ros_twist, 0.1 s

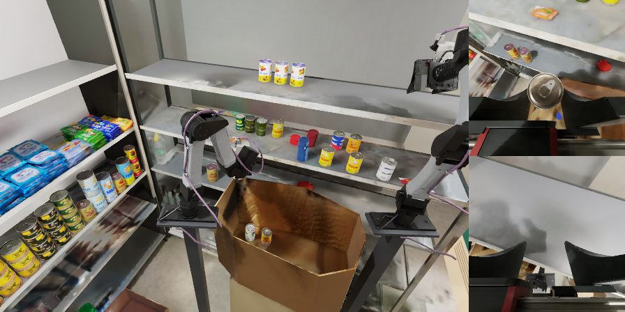R 275 -446 416, 84 -1 -55, -1 -100 0, 87. L 291 219 9, 91 6 -41, 4 -100 -5, 58. Camera -650 189 779, 80 4 -60, 5 -100 0

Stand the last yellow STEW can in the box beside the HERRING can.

right_twist: {linear: {x: 0.000, y: 0.000, z: 0.000}, angular: {x: 0.00, y: 0.00, z: 0.00}}
right_gripper: {position: 0.087}
left_twist: {linear: {x: -0.022, y: -0.009, z: -0.039}, angular: {x: 0.04, y: 0.05, z: 0.01}}
left_gripper: {position: 0.017}
